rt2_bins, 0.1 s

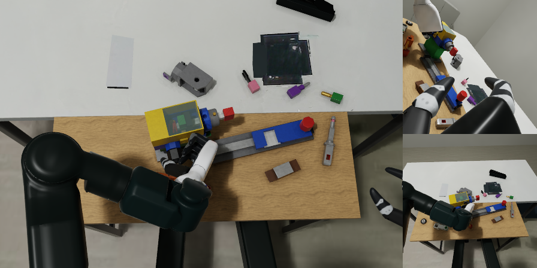R 335 -299 228, 56 82 -5, 67 -42 61, 40, tips 9 67 189, 25 125 187, 7 87 132, -14 98 127, -34 112 121. L 406 105 109, 43 60 -67, 44 -79 -43, 43, tips 10 95 187, 0 143 196, 15 94 146, 37 102 140, 57 114 131. Camera 180 39 1017, 29 0 -96, 1 -100 0

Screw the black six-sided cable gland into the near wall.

0 128 128 128 128 128 128 137 128 128 128 128 128 128 128 128 128 128 128 128 128 128 128 129 127 129 128 126 126 126 128 128 128 128 128 128 128 128 128 128 128 128 128 128 128
